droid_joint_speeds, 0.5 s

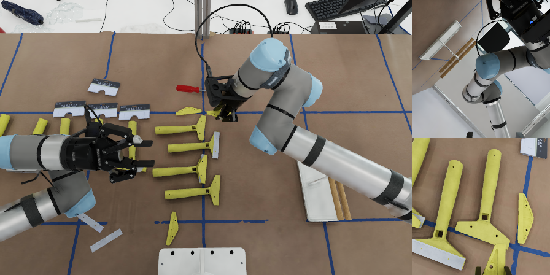R joints 41 -46 75 -62 124 -34, 547 -54 91, 1 33 -94, 97 22 9, 28. L joints -32 -111 -86 -214 -112 -158, 339 122 298, -1 -100 0, 71 0 71, 48. Camera 188 6 779, 36 -2 -93, -2 -100 2

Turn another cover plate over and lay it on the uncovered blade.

[-0.20, -0.17, -0.01, 1.55, -0.24, 0.28, 0.99, 0.00, 0.00, 0.00, 0.00, 0.00, 0.00, 0.45]
